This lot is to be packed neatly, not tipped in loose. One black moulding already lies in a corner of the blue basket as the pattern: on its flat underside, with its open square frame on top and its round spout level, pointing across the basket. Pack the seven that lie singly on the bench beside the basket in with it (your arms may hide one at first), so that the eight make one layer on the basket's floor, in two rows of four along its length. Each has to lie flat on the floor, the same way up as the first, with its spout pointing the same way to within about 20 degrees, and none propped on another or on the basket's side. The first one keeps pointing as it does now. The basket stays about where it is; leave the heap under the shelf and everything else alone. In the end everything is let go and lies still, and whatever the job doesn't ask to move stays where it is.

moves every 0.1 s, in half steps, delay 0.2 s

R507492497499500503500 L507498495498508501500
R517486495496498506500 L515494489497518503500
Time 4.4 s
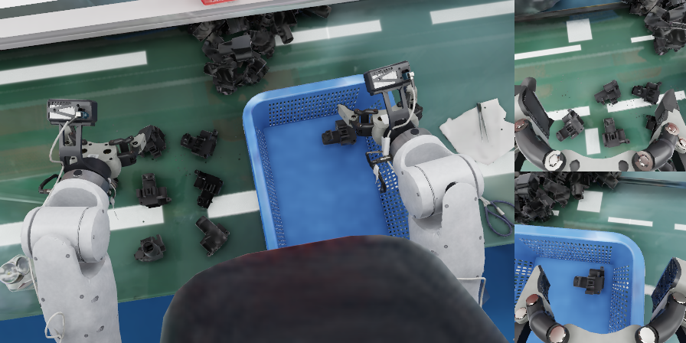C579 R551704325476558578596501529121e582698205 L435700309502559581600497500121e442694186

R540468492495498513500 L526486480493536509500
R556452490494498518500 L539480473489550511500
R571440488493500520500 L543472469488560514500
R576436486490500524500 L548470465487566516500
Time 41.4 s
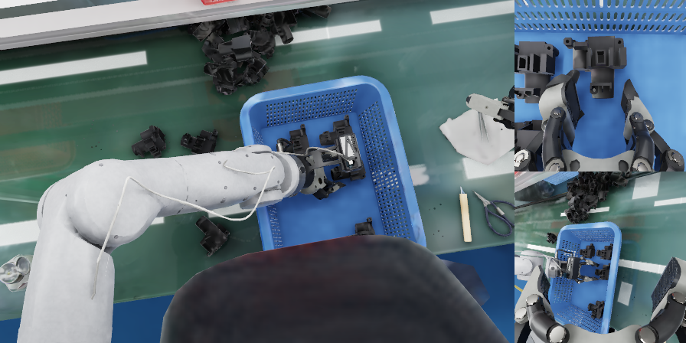C579 R588671315442554561580552530121e614684213 L543741295569570518522502403045e449637264

L450420488470478502505
L450418484451466503505
L454416482446460505511
L452422483445458508509
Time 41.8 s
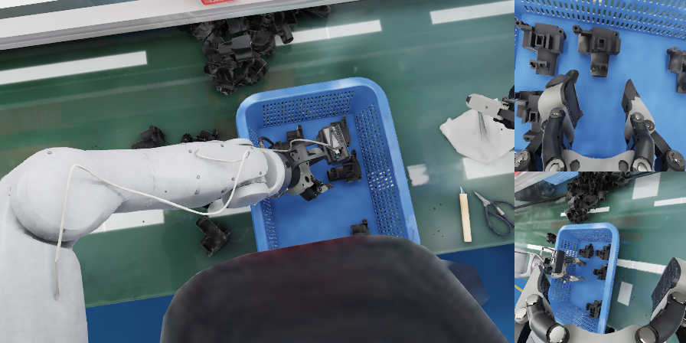C579 R588671315442554561580552530121e614684213 L534730292566574513533486407048e439627264

L450428480445458508514
L445434482446456510510
L437444479447454513514
L434452476449452517509
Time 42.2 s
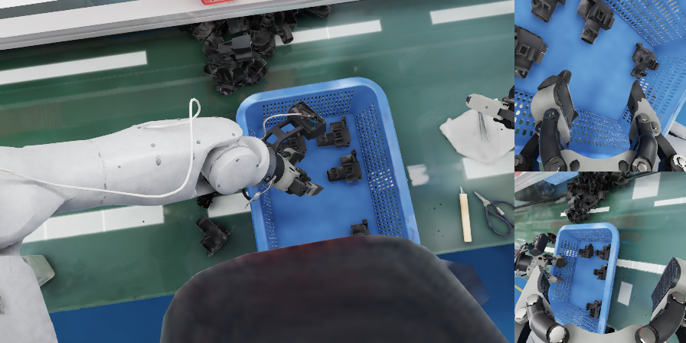C579 R588671315442554561580552530121e614684213 L523716287559581499561455435063e427618261

L429466471449452519510
L428476472451452518506
L426494472453452522500
L423506471454452524500
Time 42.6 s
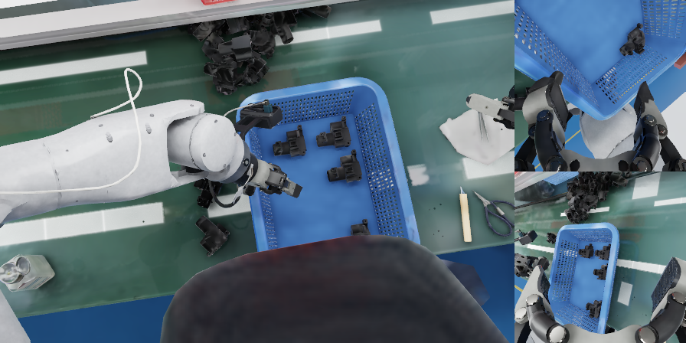C579 R588671315442554561580552530121e614684213 L508708281550586486583448481077e418612257

L426520472455452527500
L427532476456450529500
L436546477458450530500e493522499
L439556478460450534500
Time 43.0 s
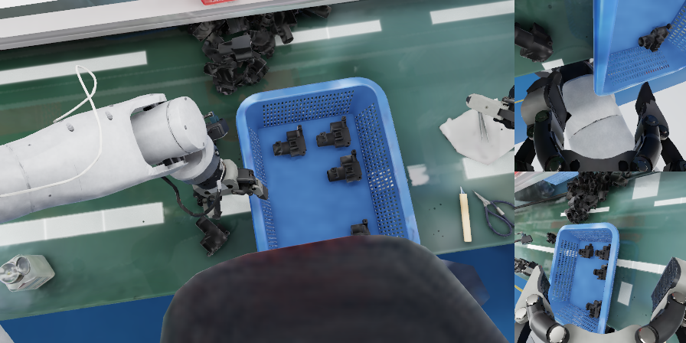C579 R588671315442554561580552530121e614684213 L493710274541587472590467528079e413612254

L446564479461452536500
L453570481463452537500
L459572480473464529500e540516522
L466572480482478520500e545508525
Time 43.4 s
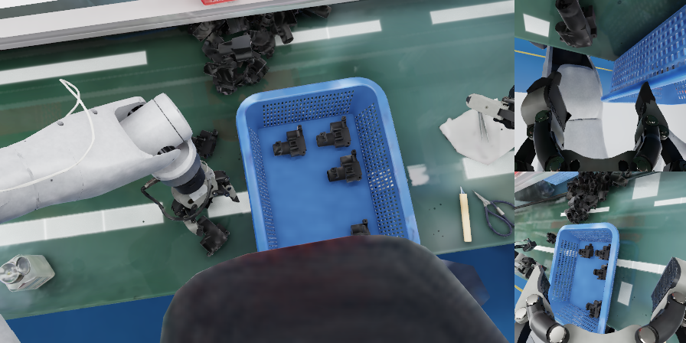C579 R588671315442554561580552530121e614684213 L480722270531586459577502564079e413618255

L471554488491490515500
L488538492498496505500
L498518496e519496509
L499506498e519488509
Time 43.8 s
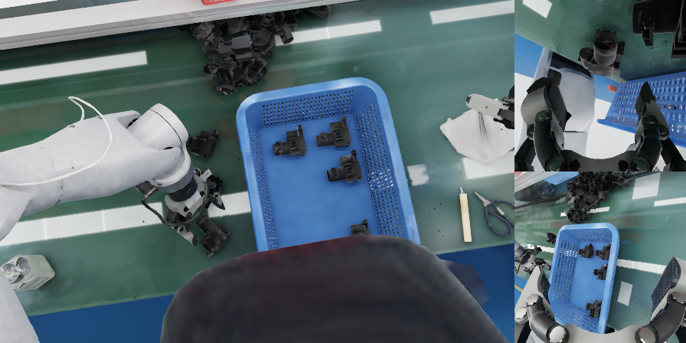C579 R588671315442554561580552530121e614684213 L475734266527584454565519573079e418621258

L495500504
hold
hold
hold
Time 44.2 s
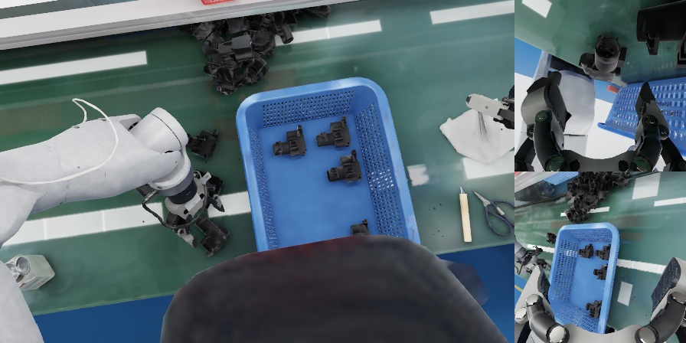C579 R588671315442554561580552530121e614684213 L475735265527584454565519574079e420621259

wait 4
L506512493
L509524485504500498500
L510534476e522504510
L510538472e529504512
L505534476
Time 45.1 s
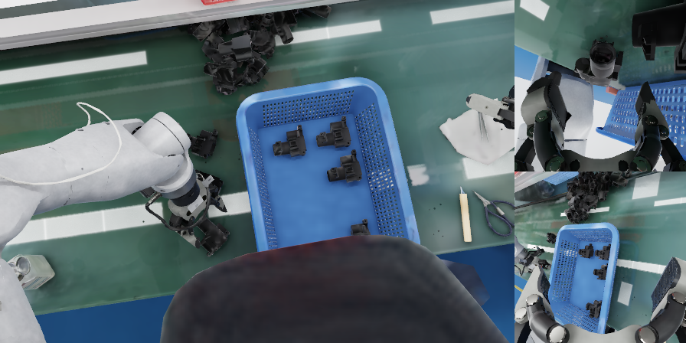C579 R588671315442554561580552530121e614684213 L476738265528585456565517574079e421622259

L505530481
L505520487
L504514490e518500506
L502508495503500501460e520494507
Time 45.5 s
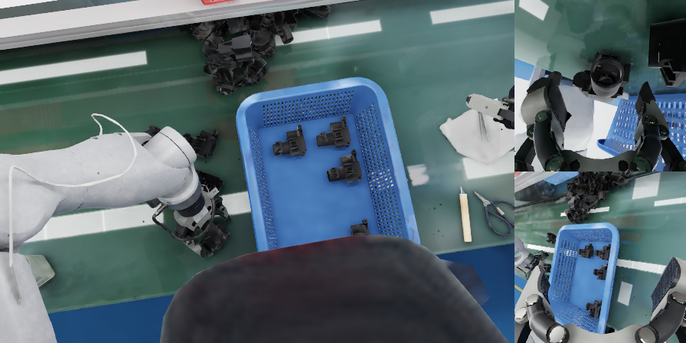C579 R588671315442554561580552530121e614684213 L478744261528585456565517574079e425624261

L498504496501502502460
L497500499500502500460
L499500498500500500460
L499500498500500500460
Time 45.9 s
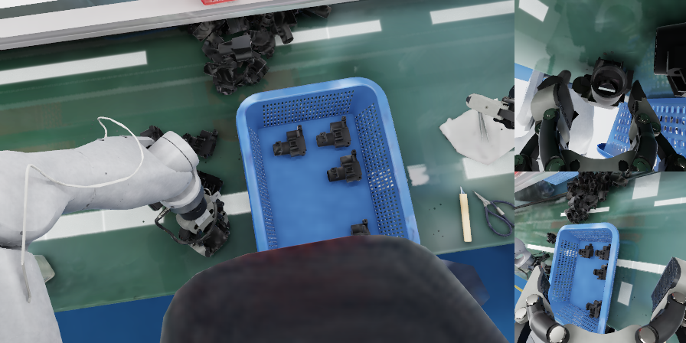C579 R588671315442554561580552530121e614684213 L478746260528585456565517574061e428624262

L499500498500500500460
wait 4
L498488501
L494474502
L479460513504508494490
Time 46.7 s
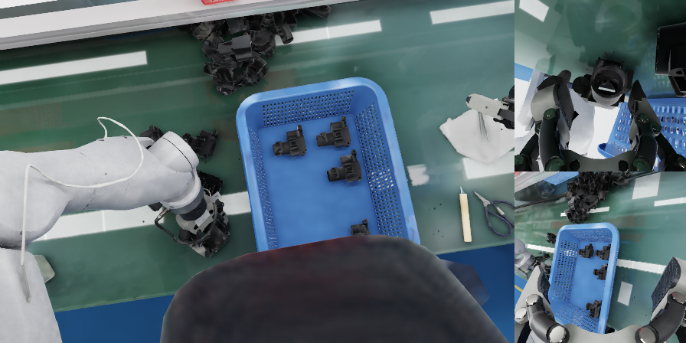C579 R588671315442554561580552530121e614684213 L478745260528585456565517574061e427623262

L467452520508514488490
L454462526522532474490
L448472526534546462490e453464476
L443482519538552460490
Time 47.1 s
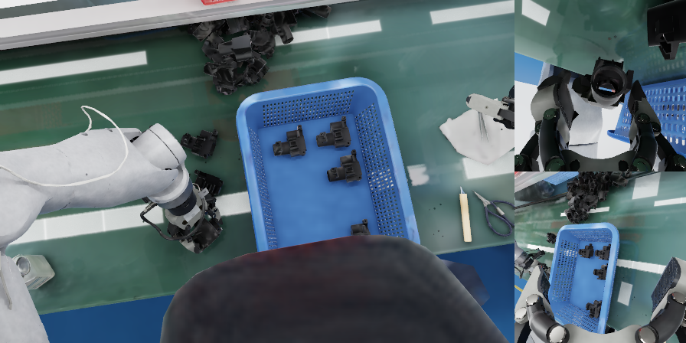C579 R588671315442554561580552530121e614684213 L474738263530586458573507568061e423617260

L441488520538554462490
L441492520539552464490
L439496521543550467490
L439498521545550468490
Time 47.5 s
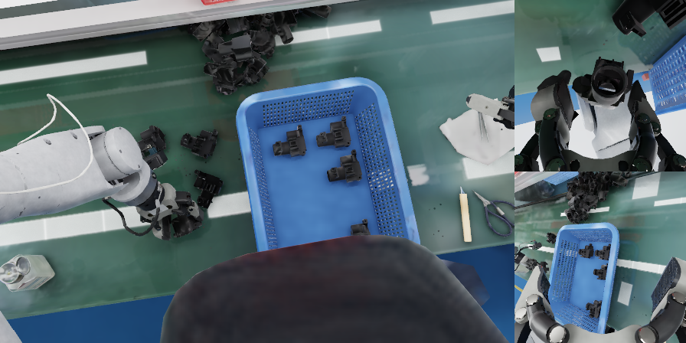C579 R588671315442554561580552530121e614684213 L464734267542585469589467530061e413612254

L440498523548550469490
L443500524549548473490
L446502520548546474490
L450502516543540478490
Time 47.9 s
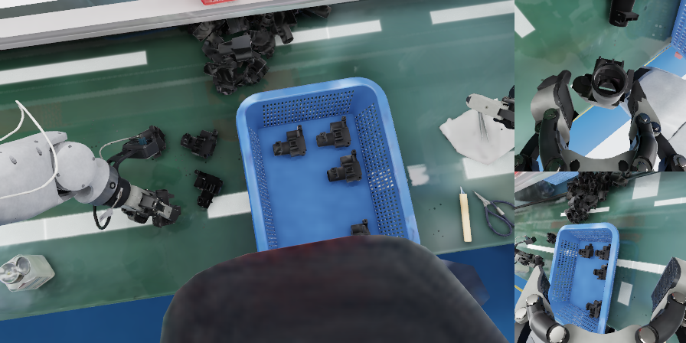C579 R588671315442554561580552530121e614684213 L452733272553582479580444479061e405613248

L453504517541534483490e455530460
L462502518541532483490e456534458
L465502519538528482490
L468502516535526485490
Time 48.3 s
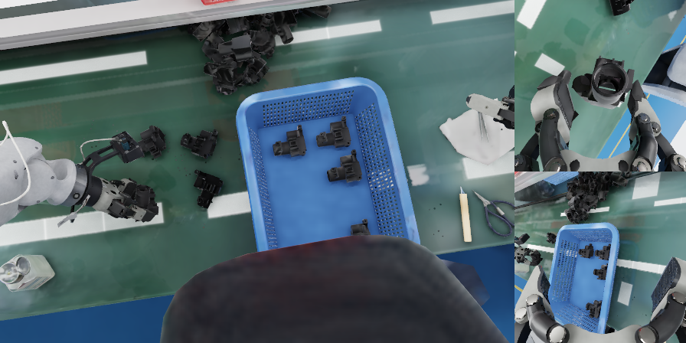C579 R588671315442554561580552530121e614684213 L443733275560579488558446439061e397617241

L467502514536526487490
L469502513536526487490
L467502514536524487490
L469502513538524486490
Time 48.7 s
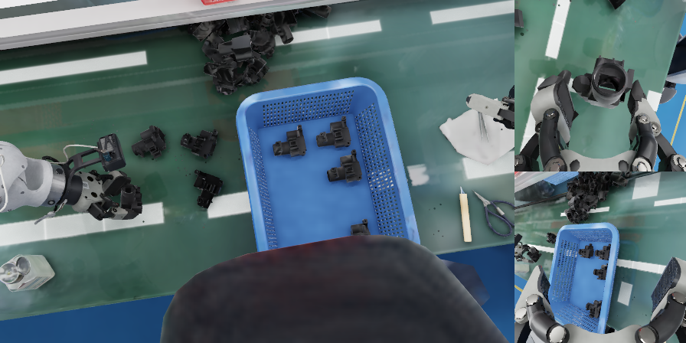C579 R588671315442554561580552530121e614684213 L436733278566575494537461416061e391623234

L466504512538524488490
L464508508537522491490e504514505
L463512505536522492490e509514511
L476524488524520496490
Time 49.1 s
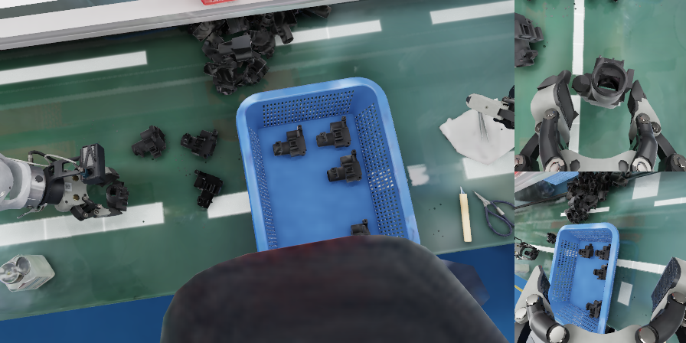C579 R588671315442554561580552530121e614684213 L429734281573569502517485403061e389629230

L492532482518512497490
L504528483508506499490
L505522491
L504512500
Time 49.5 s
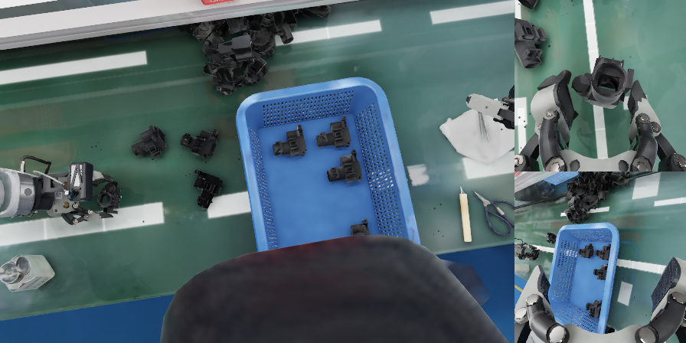C579 R588671315442554561580552530121e614684213 L425738279575566506505502400061e390632231

L504504500
hold
L503500503
L502500504
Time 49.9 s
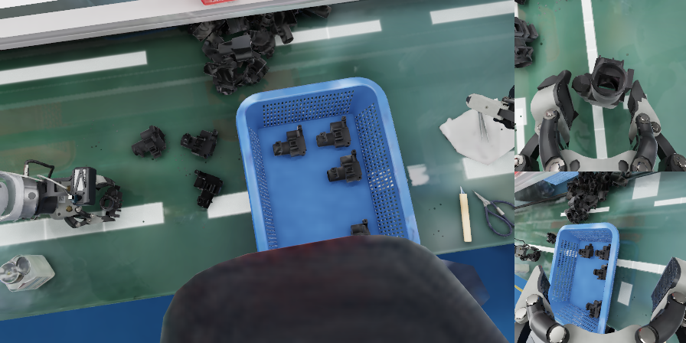C579 R588671315442554561580552530121e614684213 L426740278575566505505502400061e390634231

L502500504
hold
hold
hold
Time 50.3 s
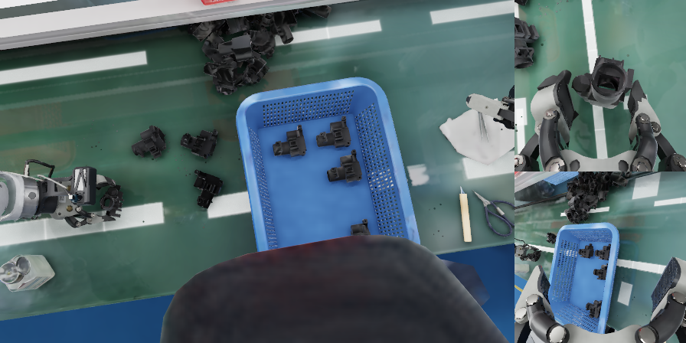C579 R588671315442554561580552530121e614684213 L426740278575566505505502400061e390634231

hold
L498518501
L497534499501496502490
L500532496
L500522496
L500512500
L502508499
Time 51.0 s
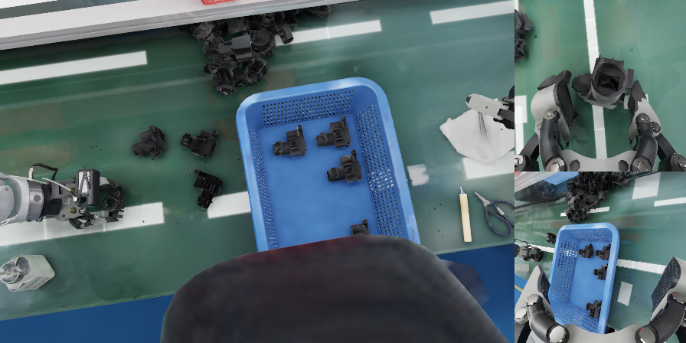C579 R588671315442554561580552530121e614684213 L425745278574566507507503400061e391637232

L502506499498500501519
L501506497499500503519
L498504496499502503516
hold
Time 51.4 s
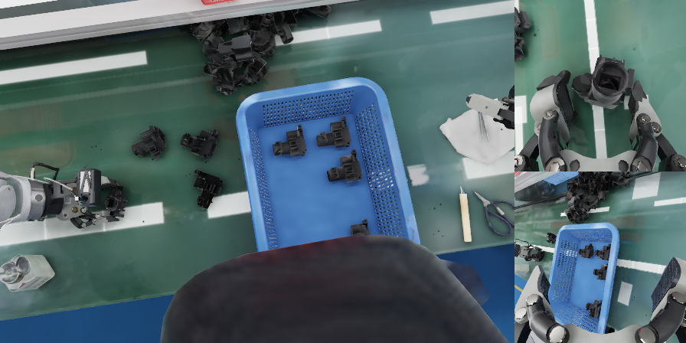C579 R588671315442554561580552530121e614684213 L426746279574567507507503400069e392639233

hold
hold
hold
L492490497
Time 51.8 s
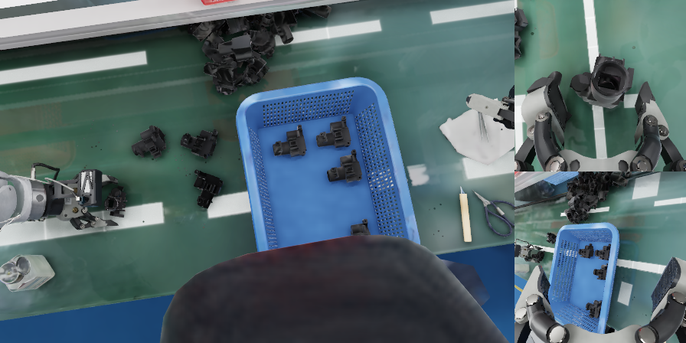C579 R588671315442554561580552530121e614684213 L426747278574567507507503400078e392638233

L484480498
L478470498502498506500
L478468498503498512500
L484466498503500529500
L489468500504502542500
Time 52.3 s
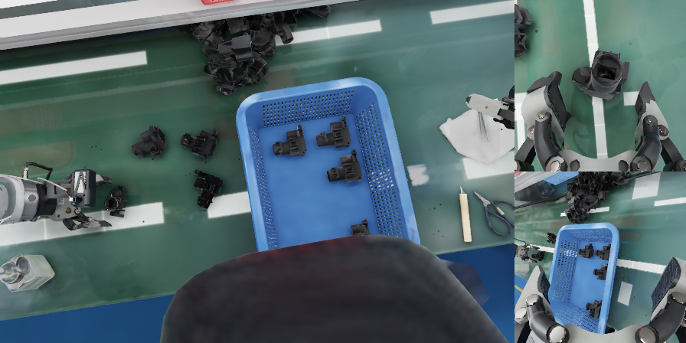C579 R588671315442554561580552530121e614684213 L423743278572569507506503400078e390634230

L502462504508504544500
L502462506506502545500
L508462503506502545500
L510466502506504545500
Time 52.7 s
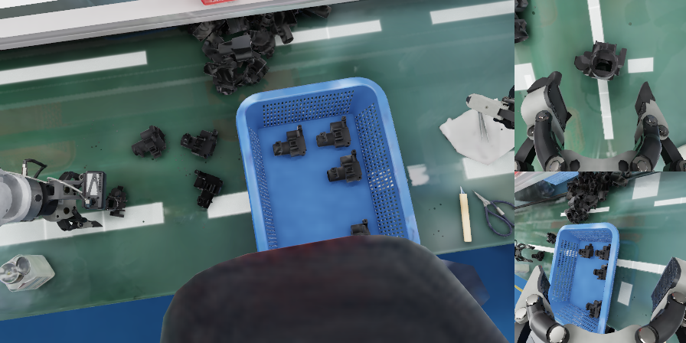C579 R588671315442554561580552530121e614684213 L419738277547588508503507400078e385622223

L514468498504506546488
L515468500503504549488
L522470500504506550484
L523472499503506553490
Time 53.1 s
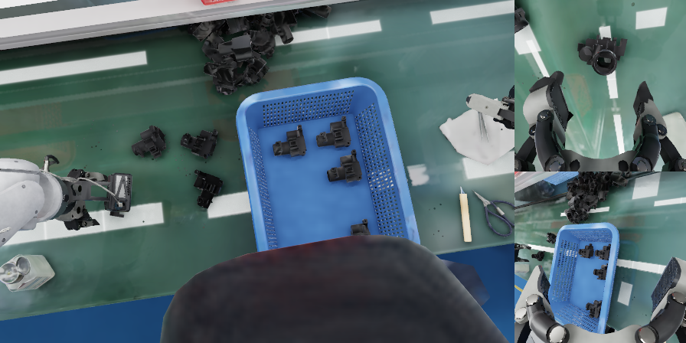C579 R588671315442554561580552530121e614684213 L419732277513599510499510401071e385615222

L531476496500508558485
L535478496499508561489
L544488492498508568491
L547492493497508575500
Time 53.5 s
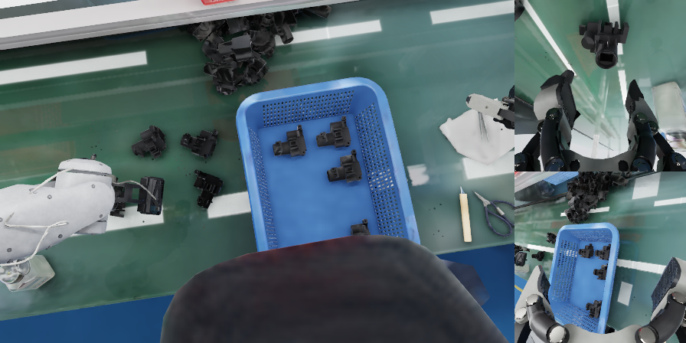C579 R588671315442554561580552530121e614684213 L422726277471595512492510401053e396611238

L547502493496508562500
L542510498496506547500e658538568
L519514499498502527500e611510538
L499510507501504513500
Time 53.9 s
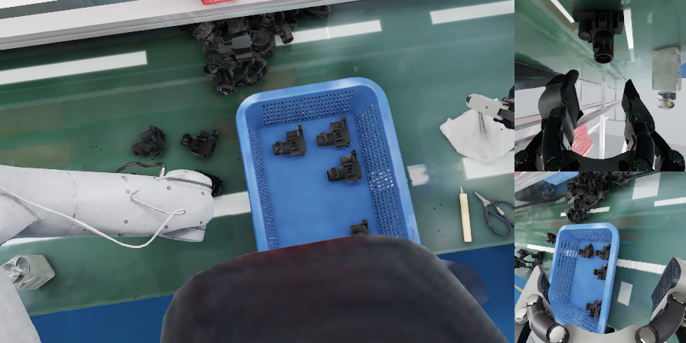C579 R588671315442554561580552530121e614684213 L430725276431572512486502401047e422618259

L490506502
L497504499e512496502
Le510494502
hold
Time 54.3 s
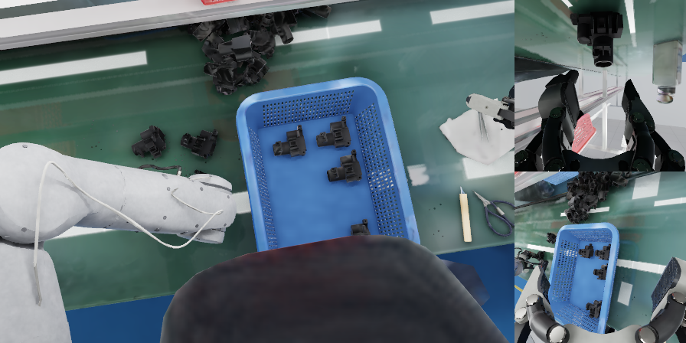C579 R588671315442554561580552530121e614684213 L431726276426566512484501401047e435619264

hold
hold
L489508500502496504500
L479518502504496505500
L468526502502496506500e528506506
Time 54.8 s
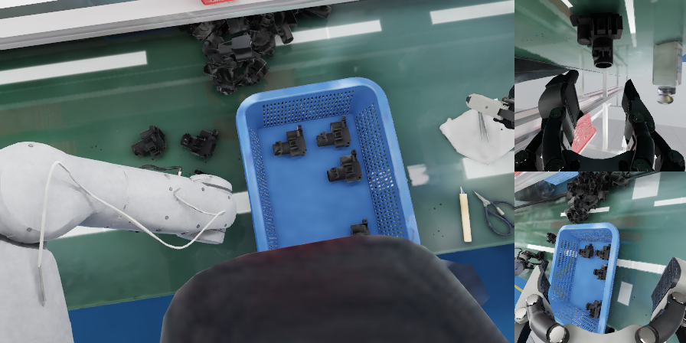C579 R588671315442554561580552530121e614684213 L431727277425565512484501401047e437619264

L464530502502498504500e537502506
L464522508
L470520506
L481516501e520500502
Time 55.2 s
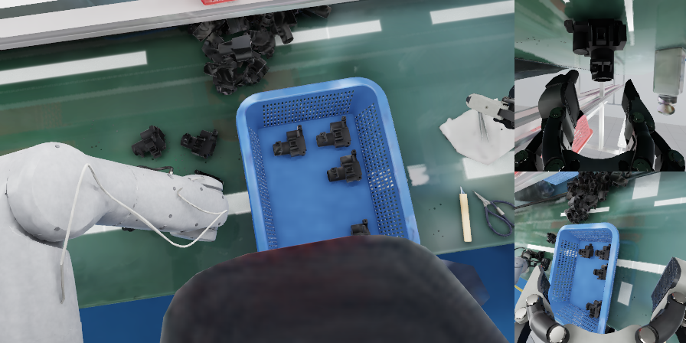C579 R588671315442554561580552530121e614684213 L425732277423563512487503401047e441620265

L487510499e528494504
L493502505501502502460
L496500502501500502460
L500500500500500500468
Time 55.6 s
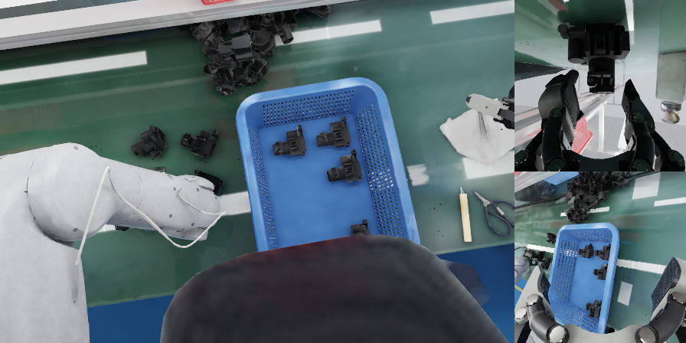C579 R588671315442554561580552530121e614684213 L421735278423563512487503401040e444621265

L500500500500500500474e512496502
L500500500500500500474e512496502
L500500500500500500474
hold
